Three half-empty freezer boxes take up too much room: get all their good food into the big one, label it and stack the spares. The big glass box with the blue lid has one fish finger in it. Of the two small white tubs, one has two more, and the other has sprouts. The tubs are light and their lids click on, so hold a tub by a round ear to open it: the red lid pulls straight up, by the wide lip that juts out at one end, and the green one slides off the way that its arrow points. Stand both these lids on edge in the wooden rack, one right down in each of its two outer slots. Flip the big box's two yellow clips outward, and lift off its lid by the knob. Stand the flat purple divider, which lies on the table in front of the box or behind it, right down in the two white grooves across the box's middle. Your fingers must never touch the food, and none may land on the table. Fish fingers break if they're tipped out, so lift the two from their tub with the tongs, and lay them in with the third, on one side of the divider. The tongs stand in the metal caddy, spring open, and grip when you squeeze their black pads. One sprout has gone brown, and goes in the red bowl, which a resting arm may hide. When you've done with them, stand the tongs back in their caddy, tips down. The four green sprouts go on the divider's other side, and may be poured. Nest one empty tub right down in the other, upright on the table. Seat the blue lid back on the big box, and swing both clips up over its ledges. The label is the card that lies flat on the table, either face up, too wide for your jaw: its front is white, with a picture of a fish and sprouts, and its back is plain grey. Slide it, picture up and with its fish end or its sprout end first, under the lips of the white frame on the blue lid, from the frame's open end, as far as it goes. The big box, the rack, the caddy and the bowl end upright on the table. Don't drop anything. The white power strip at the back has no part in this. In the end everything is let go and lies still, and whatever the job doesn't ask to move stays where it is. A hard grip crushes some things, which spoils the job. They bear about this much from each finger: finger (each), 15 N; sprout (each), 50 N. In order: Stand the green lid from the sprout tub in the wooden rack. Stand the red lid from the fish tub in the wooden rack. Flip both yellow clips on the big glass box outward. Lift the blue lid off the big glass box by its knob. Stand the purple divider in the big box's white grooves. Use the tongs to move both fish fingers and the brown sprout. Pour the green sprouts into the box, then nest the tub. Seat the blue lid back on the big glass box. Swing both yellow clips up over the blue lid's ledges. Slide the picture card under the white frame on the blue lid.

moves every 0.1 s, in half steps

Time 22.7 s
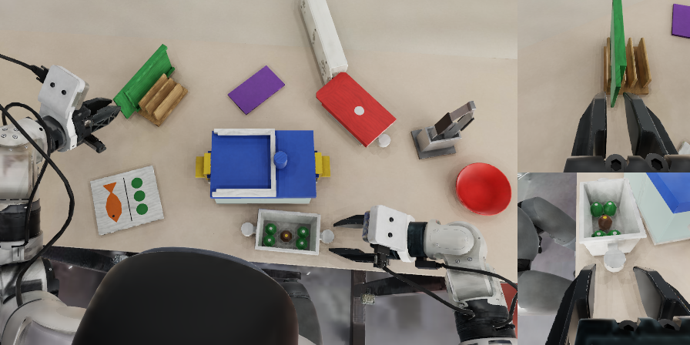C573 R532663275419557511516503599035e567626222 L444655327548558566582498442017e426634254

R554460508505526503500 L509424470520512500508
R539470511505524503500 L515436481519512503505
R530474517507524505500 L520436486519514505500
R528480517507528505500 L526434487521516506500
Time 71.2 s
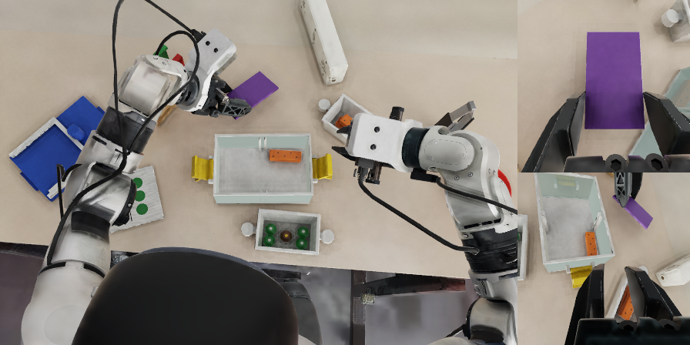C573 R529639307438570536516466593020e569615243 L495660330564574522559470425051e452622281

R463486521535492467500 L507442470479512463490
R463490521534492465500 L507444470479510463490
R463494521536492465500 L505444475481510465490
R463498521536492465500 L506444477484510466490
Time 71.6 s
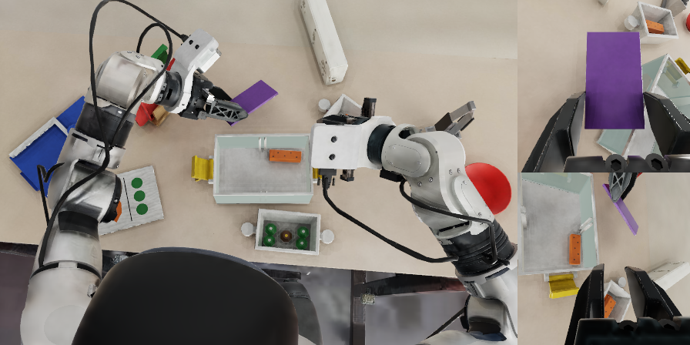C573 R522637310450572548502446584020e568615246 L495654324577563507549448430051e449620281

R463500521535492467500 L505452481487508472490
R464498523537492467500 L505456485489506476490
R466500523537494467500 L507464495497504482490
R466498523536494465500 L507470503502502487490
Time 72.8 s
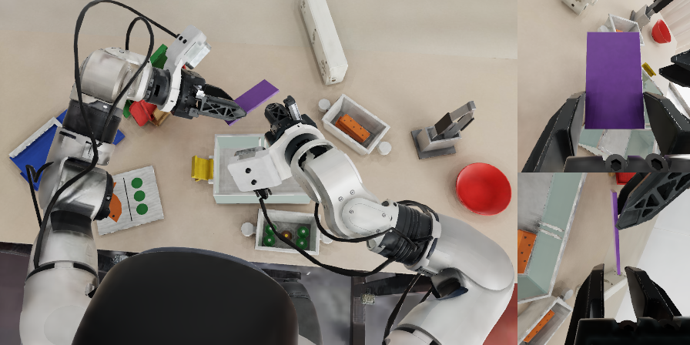C573 R506638316472561574463422551020e560616258 L496648321585552501539438432051e447619281

R486492511518498487500
R488490510516498487500
R494490509513498492500
R497492507508500497500
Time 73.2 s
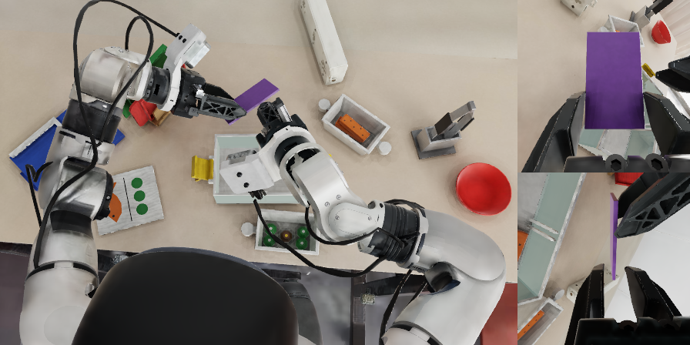C573 R504637317474559577458422546020e558616259 L496648321585552501539438432051e447619282

R499492506506500499500
R499492506
R499492506
R499492506
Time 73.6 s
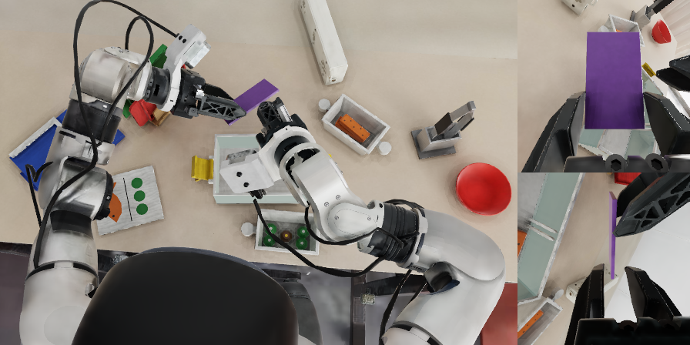C573 R504637317474558577458421545020e558616260 L496648321585552501539438432051e447619282

R499494506
R499494504
R498496502
hold
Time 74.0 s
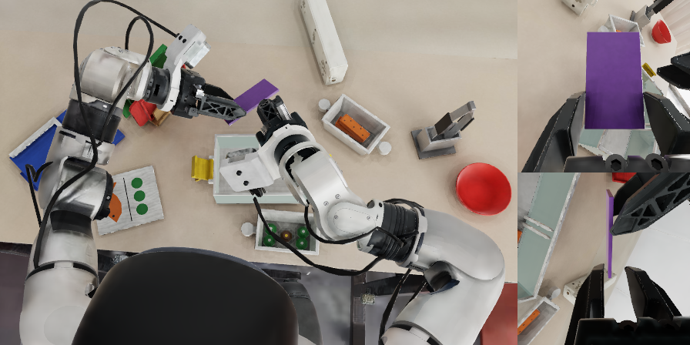C573 R504637318474557578457421544020e557616260 L496648321585552501539438432051e447619282

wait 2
R494510511
R491518520
R492524522
R496522521
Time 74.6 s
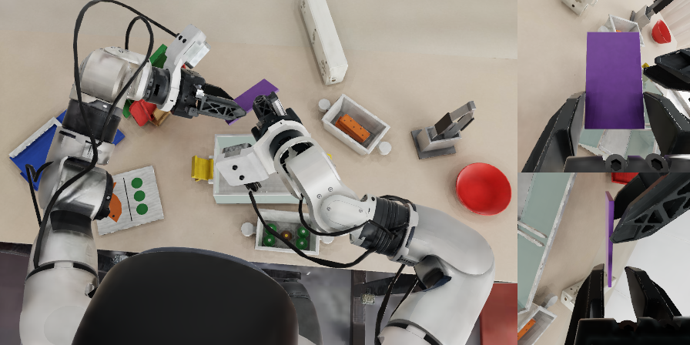C573 R502639321474557578458420543020e556617261 L496648321585552501539438432051e447619282

R495518517
R497516515
R498512511
R498510511
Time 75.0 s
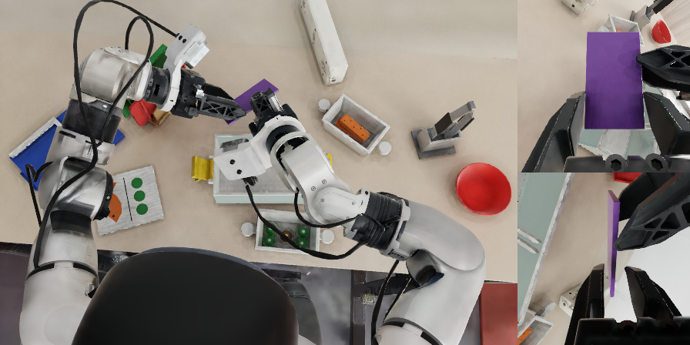C573 R502641323474556578457420543020e554618262 L496648321585552501539438432051e447619282

R496510511
R496512511
R497510507
R498508502
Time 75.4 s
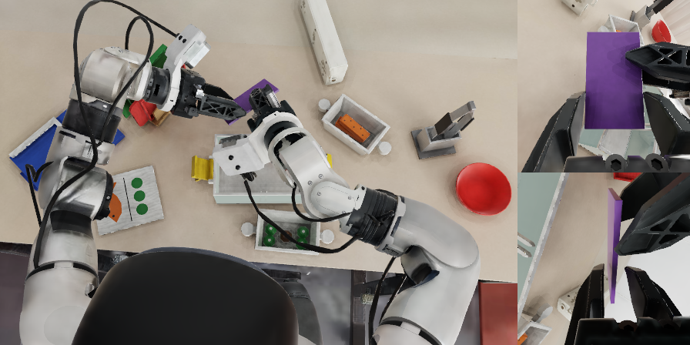C573 R501642325474556579457420543020e553618263 L496648321585552501539438432051e447619282

R498504500
R498504498496500499480
R500502498496500499480
R500504498496500501492
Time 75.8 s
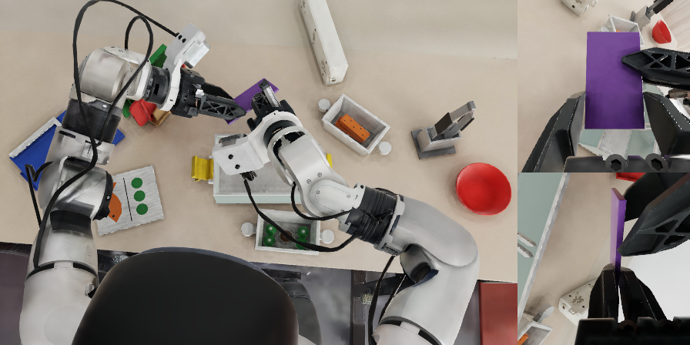C573 R501643325475557578457421544004e553618263 L496648321585552501539438431051e447619282

hold
hold
hold
hold
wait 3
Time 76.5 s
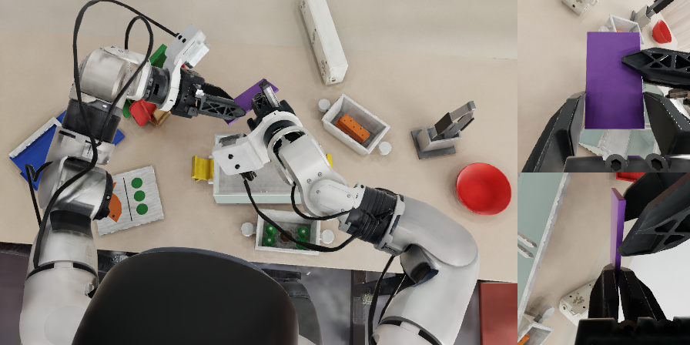C573 R501643325475558578457421545004e553618263 L496648321585552501539438432051e447619282

L502500500500500500519
L502500500500500500519
L502500500500500500517
hold
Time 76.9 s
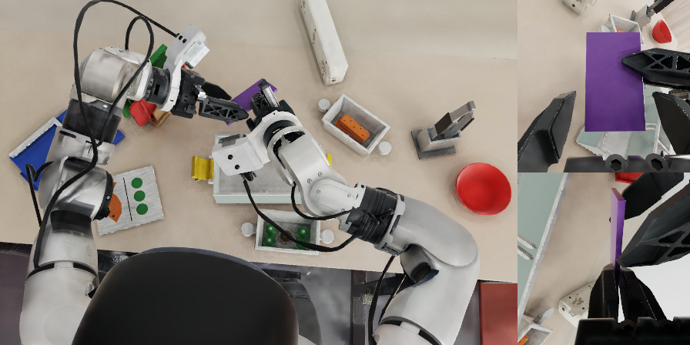C573 R501643325474557578457421544004e553618263 L496648321585552501539438432069e447619282

hold
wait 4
L479486498
L459474497
L445472490506504501460
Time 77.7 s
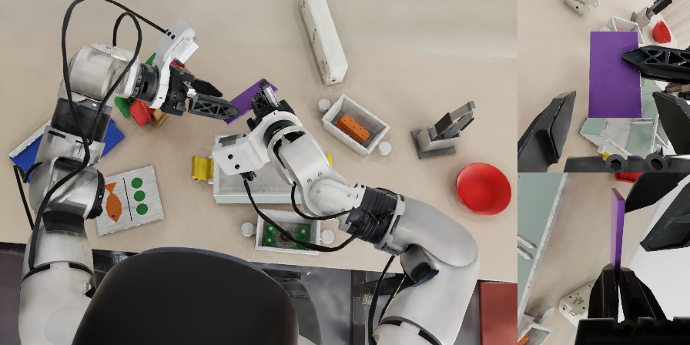C573 R501643325474558578457421544004e553618263 L491646322585553502540439431063e444618281

L448476481512508500460
R499480494497494492497 L458486469524514498474
R500458488494488487497 L465494464532518496494
R496458478488478478497 L473496462538522495500
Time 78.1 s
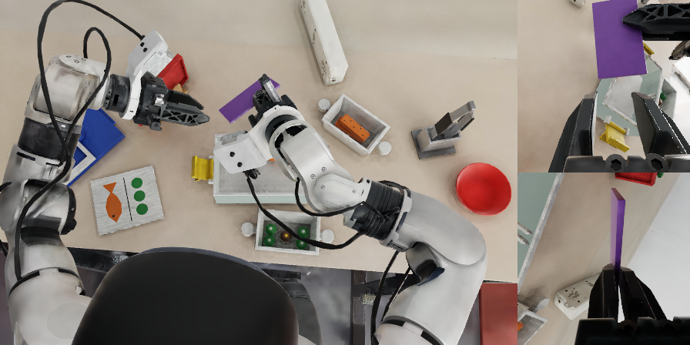C573 R502639325475560576451425544004e554614264 L483645317585553503535448422030e435620275

R495474472483472473497 L475494466542522494500
R495494470480468469497 L475496466542522494500
R497502470480468469497 L473496466542520494500
R501506471480470469497 L473496466542520494500
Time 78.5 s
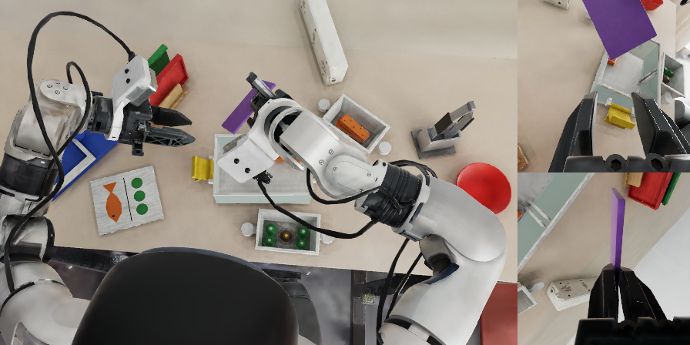C573 R501636320474572565431439540004e554607265 L478647310586550503523466409030e428625266

R503508471478470467497 L473496466542520494500
R503510471478470467497 L472496469542520496500e464502448
R505510471478470467497 L472496471540518497500e466498449
R502510469478470467497 L477496476534514496500
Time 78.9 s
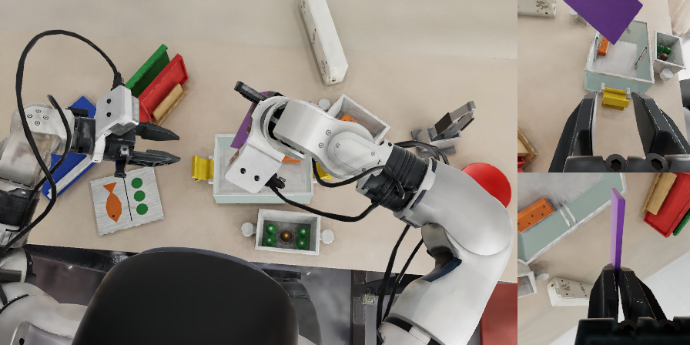C573 R501637315479583552415458531004e553601267 L474647304588548504512486402030e422626258

R505510471478470467497 L484496481528512495500
R505508471478470467497 L486494490518506499500
R507508472480470467497 L489496496508502501500
R507506470480470467497 L492500499
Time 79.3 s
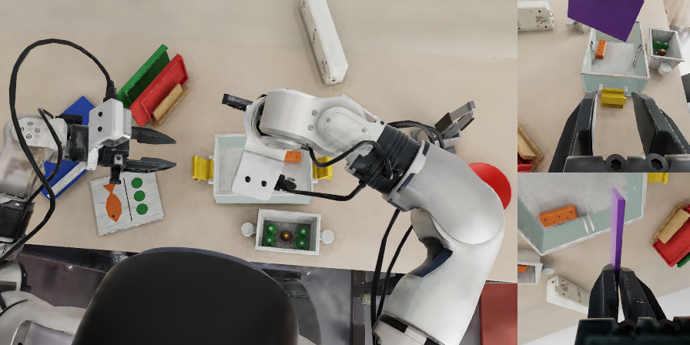C573 R501637310487591539404479517004e548597269 L473646303589545505508496400030e421627254

R507506472479472465497 L492502499
R507508472480474469497 L492504499
R508510476480476471497 L492504499e491486496
R509514484486484480497 L494504501e491486498
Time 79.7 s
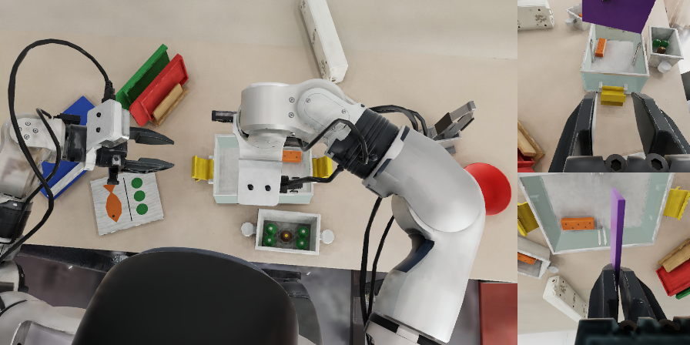C573 R501639306498596529400497503004e543594271 L472646303588547505507497400030e420626254

R506516491492492489497e486482503 L498502498
R508518497495498495497e494482499
R506520497
R503522495
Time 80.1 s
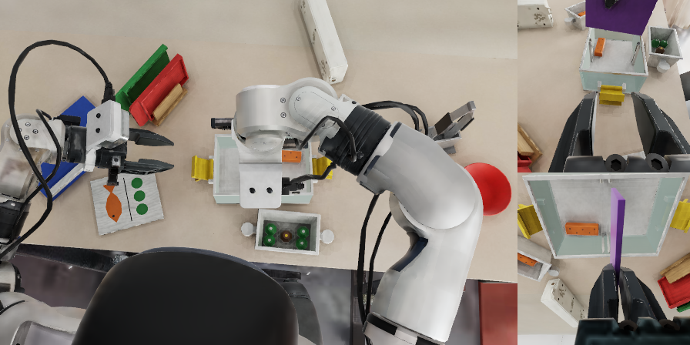C573 R501641305501596527400501499004e542592272 L472647302589546505507496400030e420625254

R502514500
R504510499
R504506499
R504506499
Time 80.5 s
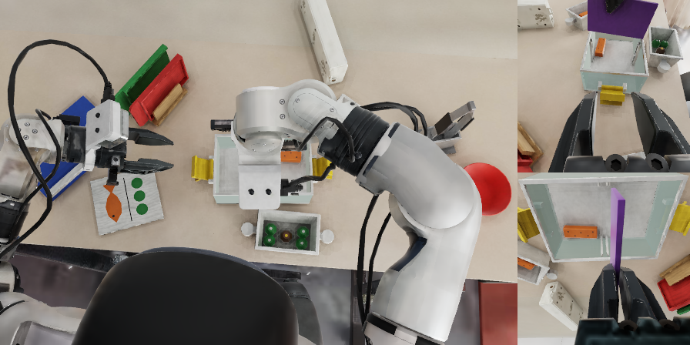C573 R501642305500597526400500500004e541593272 L472647302589546505508496400030e420625254

R504506501
R504504501
R504504501
hold
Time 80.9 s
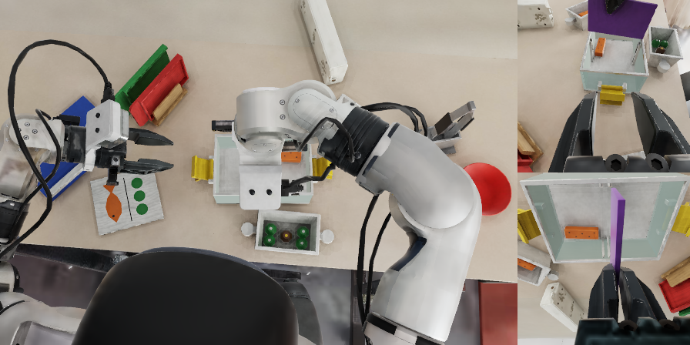C573 R501643305501597526400501500004e541593272 L472647302589546505508496400030e420625254

hold
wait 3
R502504500
R504508499500500498497
R506512499
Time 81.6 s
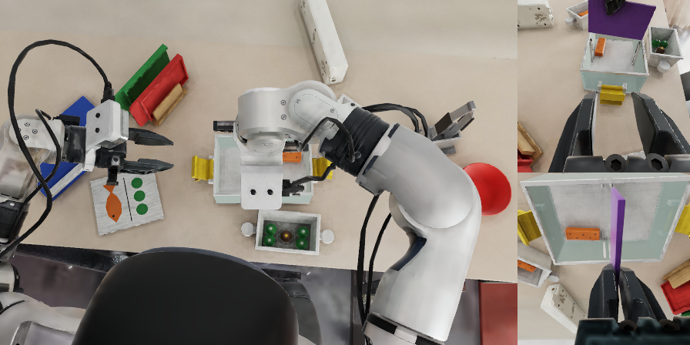C573 R502644305501597525400501500004e542593272 L472647302589546505508496400030e420625254

R506514499
R504514497
R504510497
R502510498
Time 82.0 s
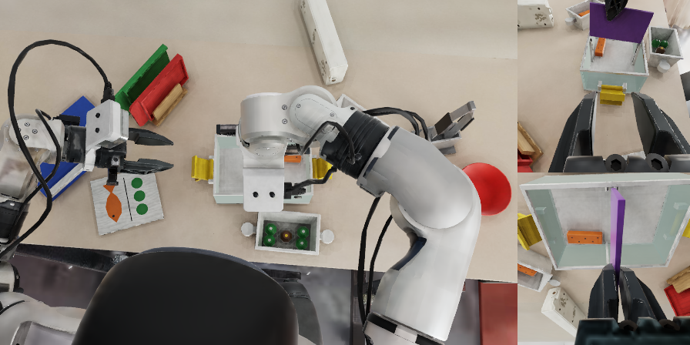C573 R503646304502597525400502501004e542594272 L472647302589546505508496400030e420625254

R502510498498500500497
R500512500494500499497
R498512500492498499497
R500514502490500500497
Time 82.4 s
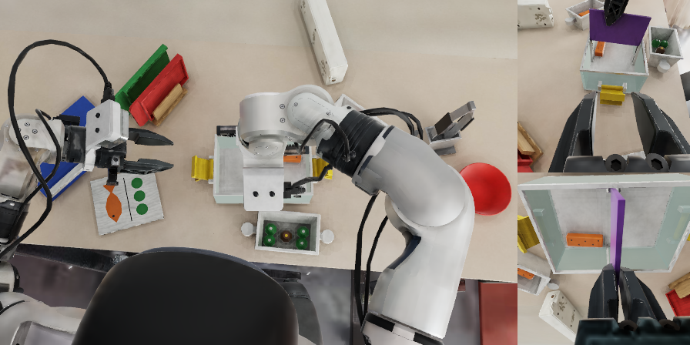C573 R503648305503597523400503500004e541596272 L472647302589546505508496400030e420625254

R500514502488500500497
R500518500490500500497
R500524500492500501497
R500530500
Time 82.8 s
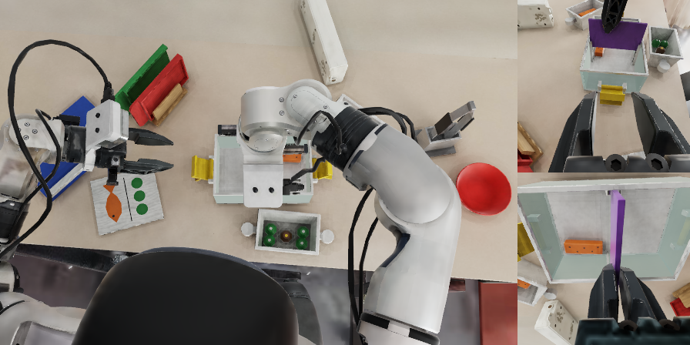C573 R503652305502598517400502501004e539598273 L472647302589546505508496400030e420625254

R500532502
R498524502
R500520502
R500518500
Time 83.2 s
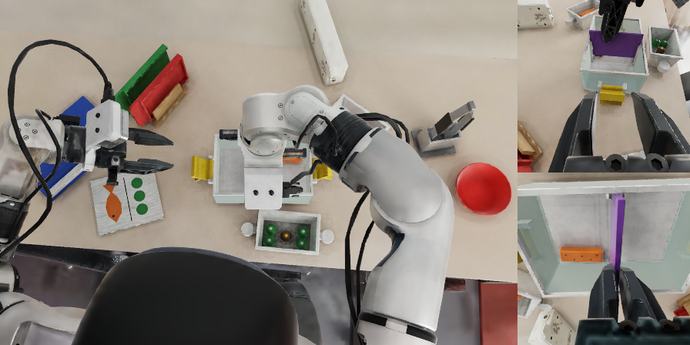C573 R503656305501599517400501500004e538600273 L472647302589546505508496400030e420625254

R500518500
R500514500
R498516500
R500516500
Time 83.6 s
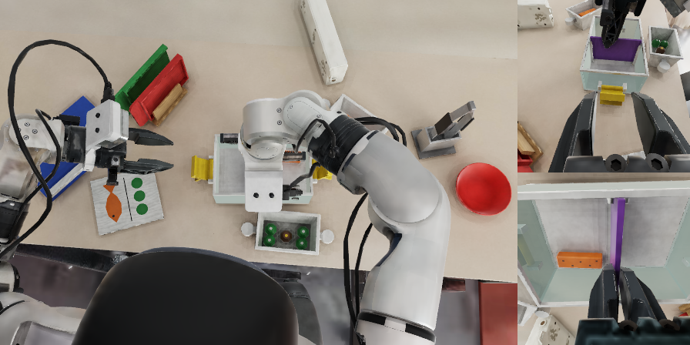C573 R503659305501599517400501500004e538602273 L472647302589546505508496400030e420625254

R500514500
R500508500
hold
hold
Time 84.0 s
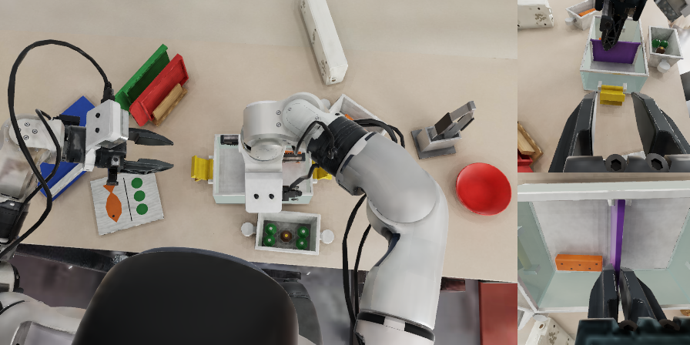C573 R503660305501599517400501500004e538602273 L472647302589546505508496400030e420625254

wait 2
R500502498500500498517
R500502498500500498517
R500500500500500500512
hold
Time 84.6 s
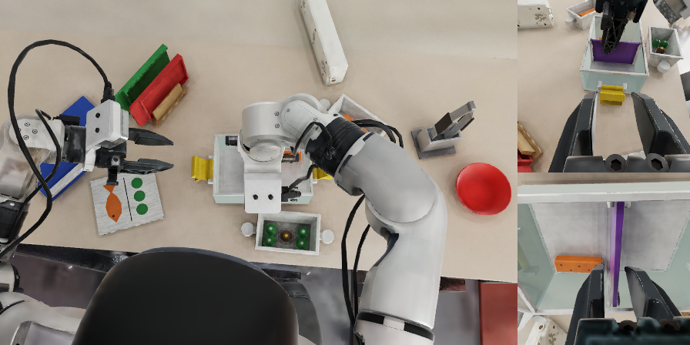C573 R503661305502599517400502500020e538602273 L472647302589546505508496400030e420625254

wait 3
R499478496
R499456494
R496440491
R490436488
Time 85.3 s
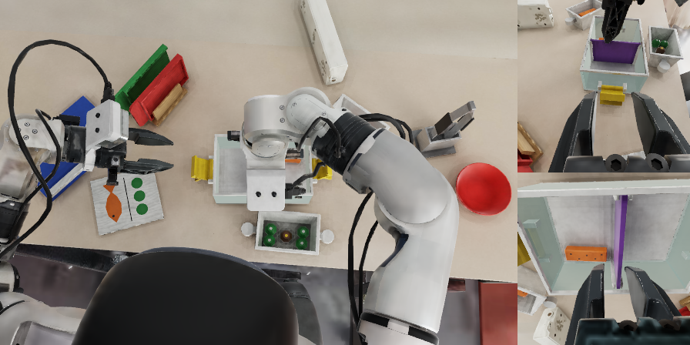C573 R504654304503598518400503500020e539599273 L472647302589546505508496400030e420625254

R492458489
R491480494
R493494497
R494494499
